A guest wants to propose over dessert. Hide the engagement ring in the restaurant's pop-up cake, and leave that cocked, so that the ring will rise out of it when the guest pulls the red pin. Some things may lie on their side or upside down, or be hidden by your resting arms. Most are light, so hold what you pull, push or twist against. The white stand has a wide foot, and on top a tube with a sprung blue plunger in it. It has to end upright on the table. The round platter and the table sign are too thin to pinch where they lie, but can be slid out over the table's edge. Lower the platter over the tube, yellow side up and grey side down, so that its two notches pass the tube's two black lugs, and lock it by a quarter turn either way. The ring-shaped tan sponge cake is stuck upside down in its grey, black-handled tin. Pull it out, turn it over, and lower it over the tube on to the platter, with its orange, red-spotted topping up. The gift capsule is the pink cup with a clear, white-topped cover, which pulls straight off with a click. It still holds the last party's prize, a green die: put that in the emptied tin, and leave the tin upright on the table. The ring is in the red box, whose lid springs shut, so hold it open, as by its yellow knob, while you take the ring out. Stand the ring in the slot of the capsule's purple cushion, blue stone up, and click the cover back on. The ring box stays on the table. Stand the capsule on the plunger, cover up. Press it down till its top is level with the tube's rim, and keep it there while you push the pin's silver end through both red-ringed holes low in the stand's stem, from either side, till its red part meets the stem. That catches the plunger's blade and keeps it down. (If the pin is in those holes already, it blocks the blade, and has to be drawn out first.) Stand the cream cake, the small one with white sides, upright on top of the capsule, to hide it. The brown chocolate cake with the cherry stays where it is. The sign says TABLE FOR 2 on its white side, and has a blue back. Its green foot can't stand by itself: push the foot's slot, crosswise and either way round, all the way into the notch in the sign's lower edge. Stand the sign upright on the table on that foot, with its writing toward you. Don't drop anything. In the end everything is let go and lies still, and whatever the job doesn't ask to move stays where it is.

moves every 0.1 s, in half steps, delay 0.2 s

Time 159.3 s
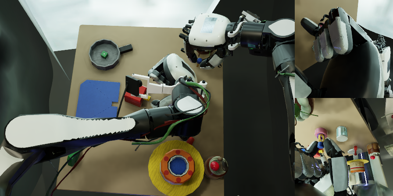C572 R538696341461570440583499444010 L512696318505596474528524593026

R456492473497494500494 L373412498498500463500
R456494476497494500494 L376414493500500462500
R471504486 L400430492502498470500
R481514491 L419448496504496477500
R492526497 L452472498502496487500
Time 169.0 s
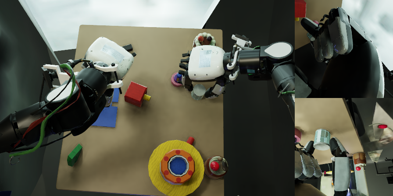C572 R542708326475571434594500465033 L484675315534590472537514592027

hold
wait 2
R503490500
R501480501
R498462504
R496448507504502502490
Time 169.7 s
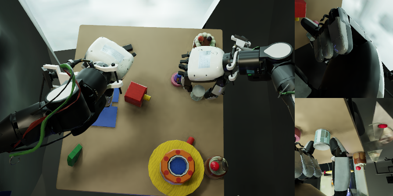C572 R542708325476570433594499466033 L484675315534590472537514592027

R472430520520512506490
R456418530531522510490
R448422529532524511490
R450434525529522511490
R461466520522518506490
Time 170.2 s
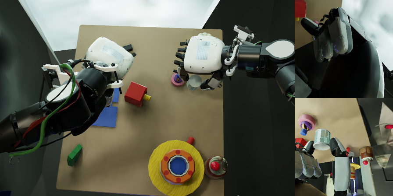C572 R535694330466578448589509456033 L484675315534590472537514592027

R471488513515512505490
R486512505507506502490
R496526498
R501528499
R499520499
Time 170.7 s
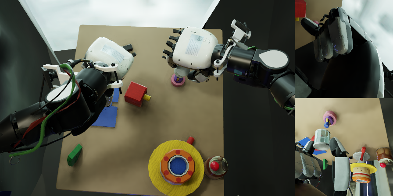C572 R529691334459583462584518450033 L484675315534590472537514592027

R496508501
hold
hold
hold
hold
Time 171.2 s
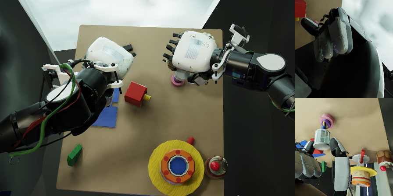C572 R529694334459583462584518449033 L484675315534590472537514592027

R499504501
R497510500
R499514499
R497516497
R499516499
R499514499
R500514497
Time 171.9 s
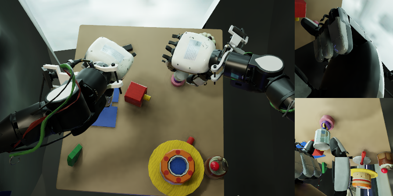C572 R529696334459583462584518449033 L484675315534590472537514592027

R500516497
R500514497
R499516499
R497516497
R497514497
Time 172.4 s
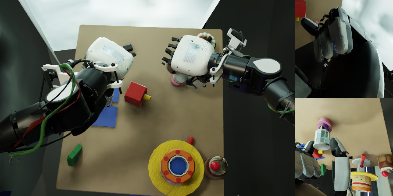C572 R529700334459583462584518449033 L484675315534590472537514592027

R499512499
R498510504
R498506510
R495504513
R495502513490500498490
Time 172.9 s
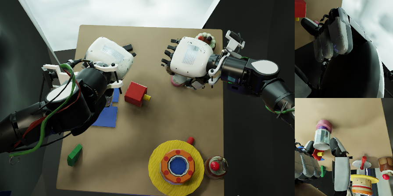C572 R529702334459583462584518449033 L484675315534590472537514592027

R497504511482500498490
R495500515480498496490
R494502517479498495490
R494504517480498496490
R492506515483498497490
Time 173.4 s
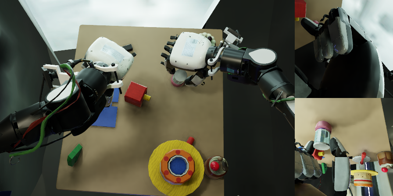C572 R528702335460576448584508447033 L484675315534590472537514592027

R493512510490498498490
R494516505
R497520497
R500522494
R502522493
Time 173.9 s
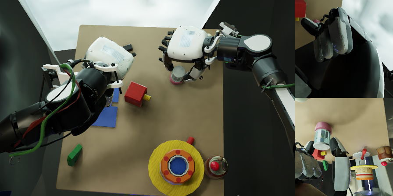C572 R528704338460572443584505447033 L484675315534590472537514592027

R502524493499500496490
R502524493500500494490
R502522493499498493490
R503522492499498493490
R503522492499498493490
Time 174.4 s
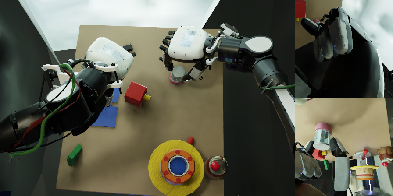C572 R527704338458571443584506445033 L484675315534590472537514592027

R503524492500498492490
R503522492500498492490
R503522492500496494490
R503522492500496494490
R503522492499498493490
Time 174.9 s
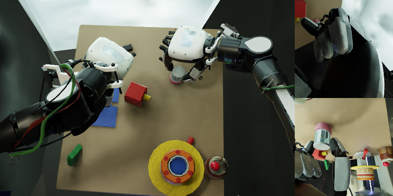C572 R527704338458571443584506445033 L484675315534590472537514592027

R503524492499498493490
R503522492499498493490
R503522492499498493490
R503512492499496493490
R503502492500496492490
R502484490500496494490
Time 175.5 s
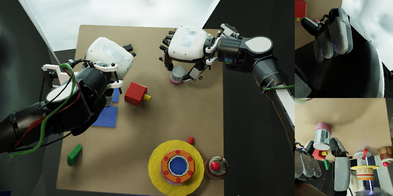C572 R527704338458571443583505445033 L484675315534590472537514592027

R503466489
R500444465496486501490
R498428445494476503490
R493420416491464505490
R492418401488460505490
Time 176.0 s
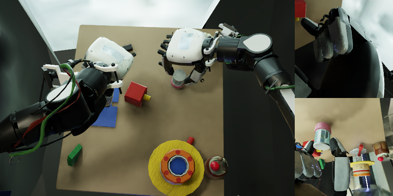C572 R527697331467570437588500453033 L484675315534590472537514592027

R490418392487458507490
R490418392487456507490
R491422391487456507490
R491424388487454504490
R493428387487454501490
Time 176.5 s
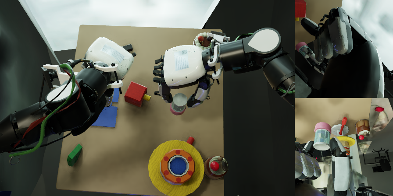C572 R524678303492559420599499490033 L484675315534590472537514592027

R494430385487452501490
R494440396489454502490
R493452408490458501490
R492480433492470500490
R493502452493478501490
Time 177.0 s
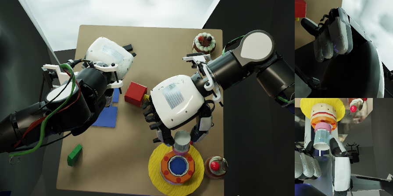C572 R523665281520550416597500523033 L484675315534590472537514592027

R497522476496488501490
R499532490
R500526494
R502518496
R500508497
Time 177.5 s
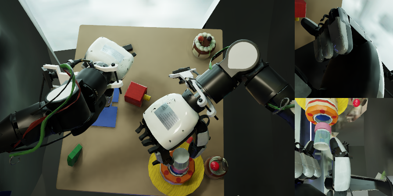C572 R522669275527548417595502532033 L484675315534590472537514592027

hold
hold
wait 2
R499504499500500497490
R500510497497500494490
R500510497
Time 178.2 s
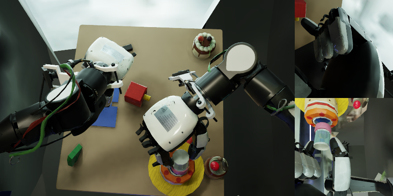C572 R522670275527548417595501532033 L484675315534590472537514592027

R499512499
R499514501
R500514503
R500510506
R498506507
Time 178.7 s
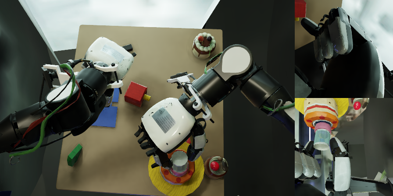C572 R522673274528547416595500532033 L484675315534590472537514592027

R497504511
R498504507508500503490
R501504501517502506490
R504502496522502506490
R506502495525502507490
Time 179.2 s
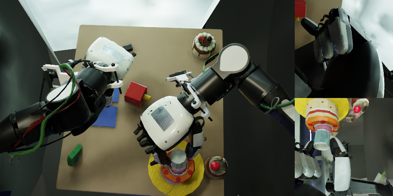C572 R521673275528551419595501532033 L484675315534590472537514592027

R506504495527502508490
R506504495525502509490
R507504493524502508490
R509504492525504507490
R506508492515504505490
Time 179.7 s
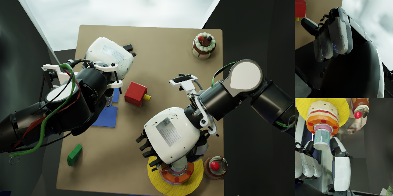C572 R522674273524566429594501533033 L484675315534590472537514592027

R504512493507502502490
R504514496
R504512499
R504508499
R503506500
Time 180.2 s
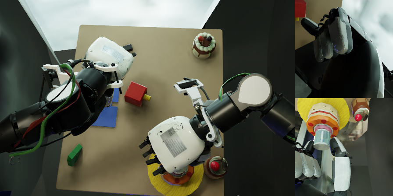C572 R522675272521572433595502532033 L484675315534590472537514592027

R501504499
R503504500
R503504500
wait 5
R500500500500500500526 L500500500500500500471
R500500500500500500526 L500500500500500500471
R500500500500500500521 L500500500500500500483
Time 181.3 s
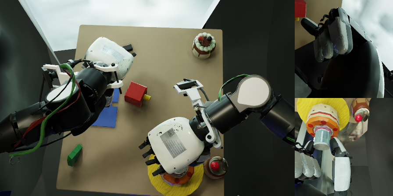C572 R523676272521572434595501531036 L484675315534590472537514592012

R499498499499502501512
R497498500499502501508
R500498500500500500506
R499498499500500500505
R499498501500500500505
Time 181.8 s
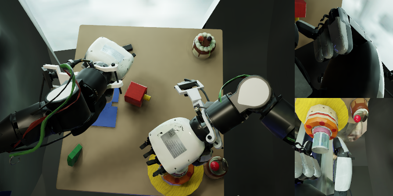C572 R523676272522572434595500531046 L484675315534590472537514592000

R500500500500500500505
R500500500500500500505
R500500500500500500505
R499478501
R500456503
R497444506 L502496496500502497500
R497442508503502503500 L504494493
R501464524501514504500 L519480477499510496500
R503486535500526508500 L530468464496516493500
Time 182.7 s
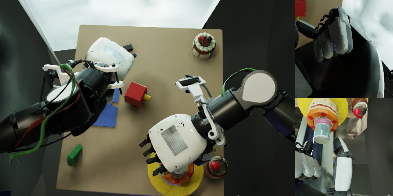C572 R523666272520571433595501530047 L485674314535589471540514591000

R514520553494542508500 L541460451495522488500
R525544562488552508500 L546456446495522488500
R543574561481558504500 L557456436495528486500
R555592556476558498500 L568456429496534484500
R562602546473554495500 L581464417495538483500
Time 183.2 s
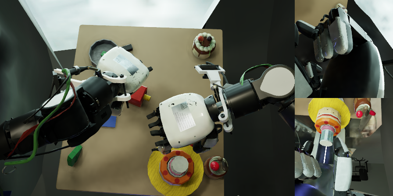C572 R524671283493567427599510499047 L494666303536585460555515582000

R561602542475550496500 L591470410496542481500
R550596533476544495500 L597480402499542482500
R540592525476540495500 L596484400502540482500
R519582512476530498500 L578496408503534486500
R510578499477522499500 L564506419503530489500
